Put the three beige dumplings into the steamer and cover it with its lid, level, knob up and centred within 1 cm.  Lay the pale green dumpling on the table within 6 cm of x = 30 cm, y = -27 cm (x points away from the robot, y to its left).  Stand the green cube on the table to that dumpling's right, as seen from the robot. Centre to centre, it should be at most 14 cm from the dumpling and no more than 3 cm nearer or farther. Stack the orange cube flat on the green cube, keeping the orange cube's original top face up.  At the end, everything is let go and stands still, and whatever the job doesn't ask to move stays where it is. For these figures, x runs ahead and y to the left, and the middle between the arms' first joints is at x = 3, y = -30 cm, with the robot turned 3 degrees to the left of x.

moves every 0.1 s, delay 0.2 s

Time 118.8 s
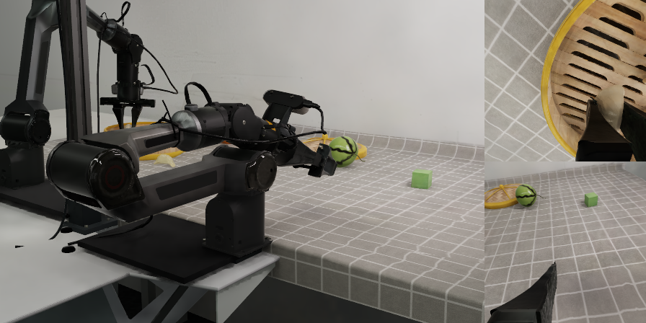C513 R536560513559544568573507432100 L427571651494600500600506502023

L503514505500500500500
L503515504
L502515503
L502512503500500500527
L502509503500500500527
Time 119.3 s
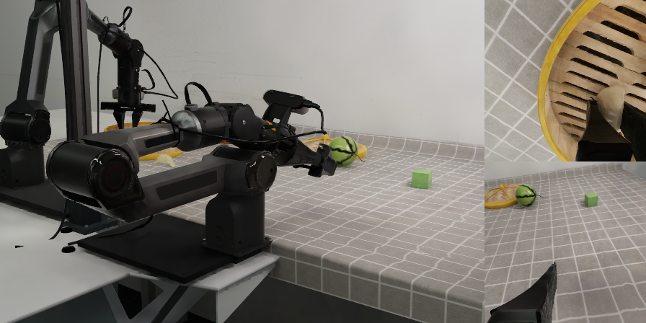C513 R536560513559544568573507432100 L427574652494600499600506501023

L502507503500500500516
L503507503
L503506503
L502506503
L502505503
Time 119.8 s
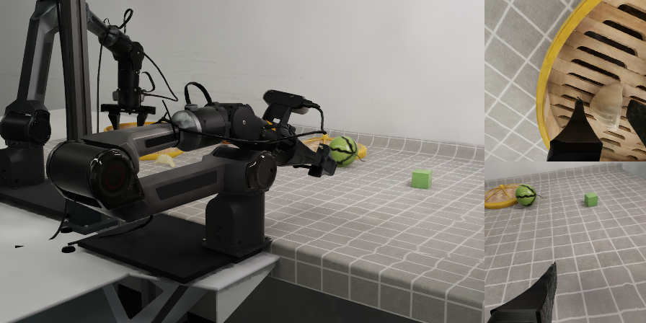C513 R536560513559544568573507432100 L427575652494600499600506501049

L502502503
L501501502
hold
hold
hold
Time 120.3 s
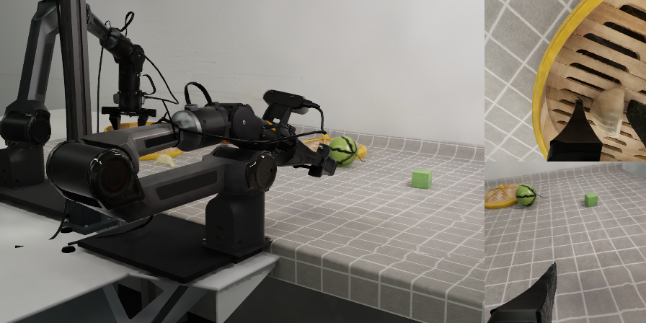C513 R536560513559544568573507432100 L428577653494600499600506501049

L501485500503500498500
L501471500506500497500
L504456495509495495506
L506446490510490493506
L512453479507485494511
L518463468504483495508
L521476461501483496511
L520485459499485496508
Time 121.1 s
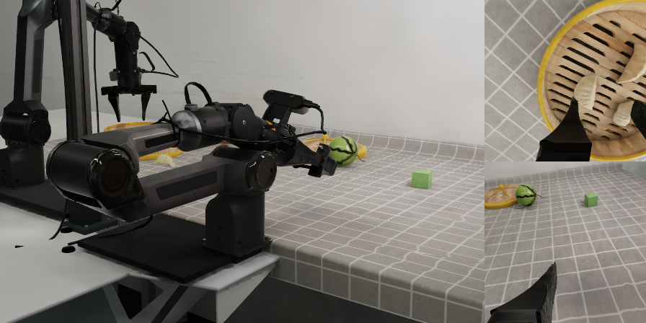C513 R536560513559544568573507432100 L431560652501599512599497512060

L519492460499486497505
L519496460499487497500
L520497461498488497500
L520498462498488497500
L519499462498488497500
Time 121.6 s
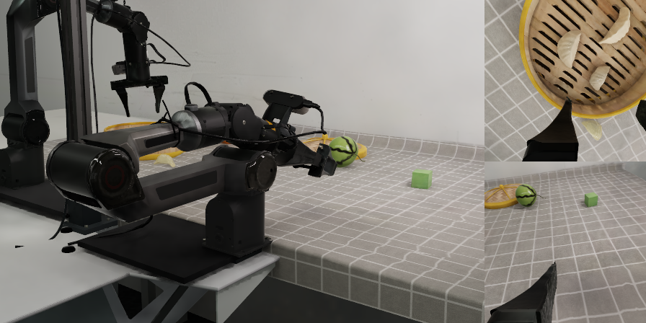C513 R536560513559544568573507432100 L441556638504599514595492531070

L519500462498488498500
L519505464498488498500
L519509465497488498500
L517517469497487499500
L516523473497485500500
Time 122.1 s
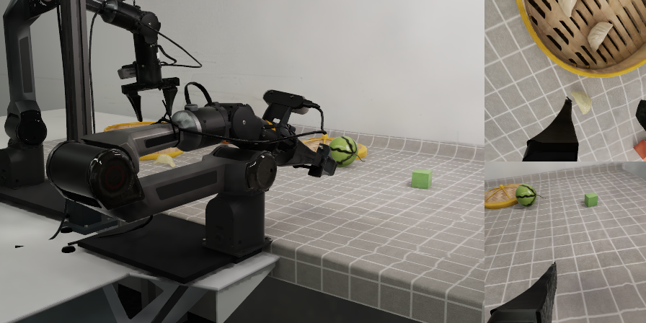C513 R536560513559544568573507432100 L450556624505599512588490546070

L512532480496482501500
L509538486496480502500
L505539492497482502500
L502535495498486501500
L500530497499490501500
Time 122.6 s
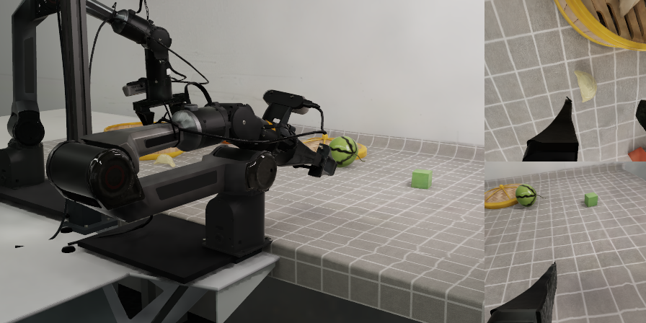C513 R536560513559544568573507432100 L456567616503600509576492565070

L500519498500494501500
L499516498500497501500
L498514498
L497515498
L497514498
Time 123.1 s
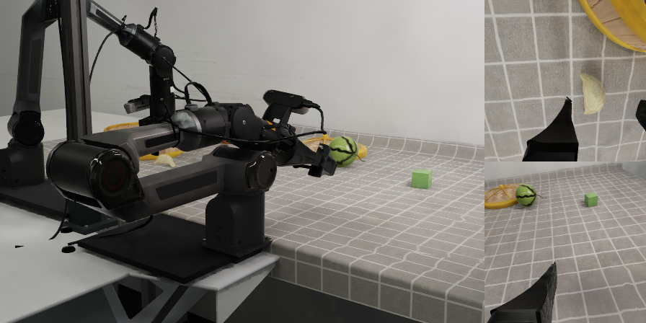C513 R536560513559544568573507432100 L457576616502600509568492573070

L497513498
L496512498
L496512498
L496511499
L496509498
